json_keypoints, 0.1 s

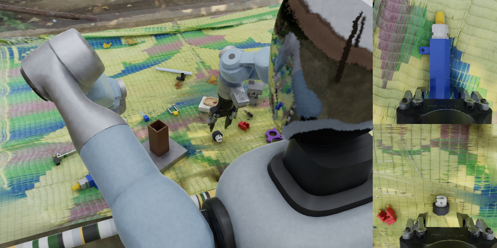R 587 -129 56, 20 4 -98, -2 100 4, 54. L 555 251 22, -1 5 -100, 96 29 0, 51. Camera -243 272 883, 71 -24 -66, -32 -95 0
{"right": {"points": [562.9, -134.2, 173.3, 588.1, -166.4, 54.5, 586.3, -92.2, 57.3]}, "left": {"points": [556.6, 245.9, 141.5, 589.3, 261.6, 21.8, 521.3, 241.1, 21.6]}}

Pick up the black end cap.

{"right": {"points": [564.6, -134.5, 161.5, 589.3, -166.7, 42.8, 587.5, -93.6, 45.1]}, "left": {"points": [556.7, 245.8, 141.6, 589.5, 261.5, 21.8, 521.3, 241.0, 21.6]}}
